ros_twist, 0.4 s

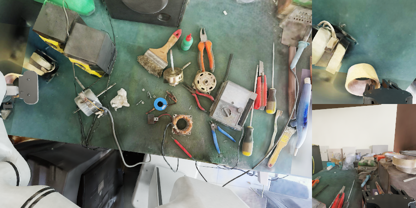R 421 -330 148, 93 24 -27, 25 -97 0, 64. L 124 753 42, -16 43 -89, -94 -35 0, 30. Camera 235 240 692, 5 0 -100, 31 -95 2

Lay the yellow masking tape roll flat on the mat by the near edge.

right_twist: {linear: {x: 0.000, y: 0.000, z: 0.000}, angular: {x: 0.00, y: 0.00, z: 0.00}}
right_gripper: {position: 0.064}
left_twist: {linear: {x: 0.001, y: 0.000, z: -0.011}, angular: {x: 0.00, y: 0.00, z: 0.00}}
left_gripper: {position: 0.000}
